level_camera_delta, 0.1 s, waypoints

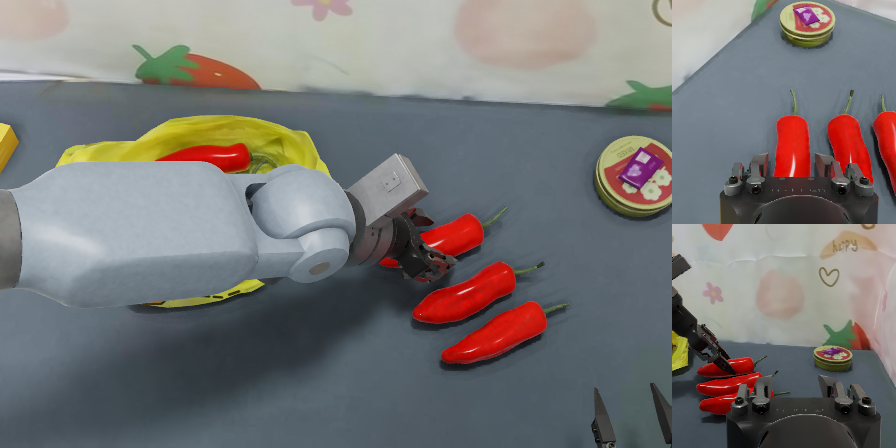R 283 805 167, -8 26 96, 100 -1 9, 54. L 124 904 370, 52 81 27, 46 0 -89, 54. Camera 934, 0 92 40, 100 0 0

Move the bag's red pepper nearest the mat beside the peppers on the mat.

R500500500500500501501 L481458490500500500501
